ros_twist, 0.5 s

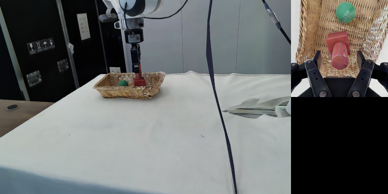R 588 -191 109, 0 1 -100, 26 -97 0, 68. Camera 268 663 352, 30 -87 -38, -95 -29 -9

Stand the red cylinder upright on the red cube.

twist: {linear: {x: 0.000, y: -0.001, z: 0.122}, angular: {x: -0.01, y: 0.01, z: 0.00}}
gripper: {position: 0.088}
